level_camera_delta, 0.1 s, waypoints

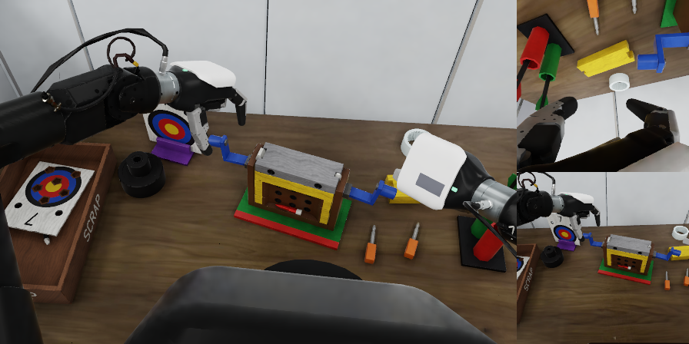R 275 606 442, 31 79 53, -86 0 50, 54, tips -5 103 186, -5 176 181, -14 122 115, -33 124 111, -52 128 109. L -59 617 564, 28 94 -21, 66 -3 75, 74, tips 9 94 185, 8 186 179, 17 123 114, 36 124 110, 55 128 108. Camera 815, 0 79 61, 100 0 0

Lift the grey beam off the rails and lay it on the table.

R503484491501506500507t500501500i500499500m500500500r500500500 L532497494495499495508t500501500i500500500
